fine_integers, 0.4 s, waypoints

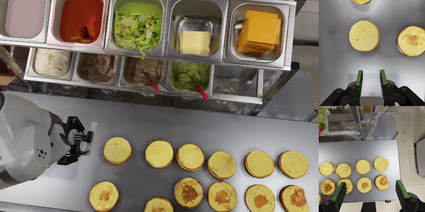R 351 -367 394, 49 -2 -87, -1 -100 2, 91. L 366 250 136, 7 -26 -96, -100 0 -7, 37. Camera 180 -2 926, 40 4 -92, 11 -99 0
35070,-36746,39426,30187,-61,7922,9080,36582,24969,13586,20969,-21245,3511,3652

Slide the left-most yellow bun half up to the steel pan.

35070,-36746,39426,30187,-60,7922,9080,39131,18017,10679,21024,-21234,3554,3662
